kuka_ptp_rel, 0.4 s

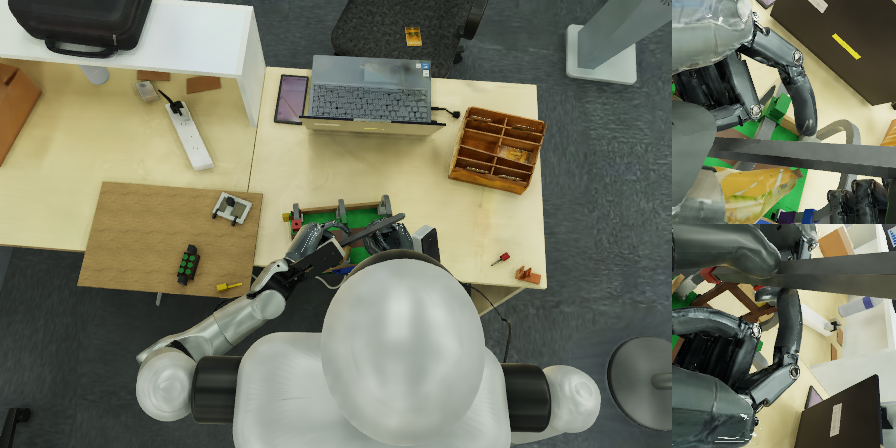R joints 0 14 18 -97 0 13 -2, 325 -7 273, 15 94 31, 99 -13 -8, 10, tips 29 115 122, 18 132 131, 2 107 74, -19 110 78, -39 109 74. L joints -19 20 -53 -107 -11 19 17, 322 29 230, 7 -90 -42, -99 -10 3, 27, tips 55 -112 114, 58 -146 129, 28 -105 67, 7 -114 72, -12 -119 68. Camera -21 46 1323, 33 1 -94, 3 -100 0

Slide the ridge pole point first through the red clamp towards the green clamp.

R: GRIP(0.0)
L: PTP_REL {A1 0.74, A2 -0.65, A3 1.31, A4 0.03, A5 -0.61, A6 -1.22, A7 -0.27}
L: GRIP(24.2)
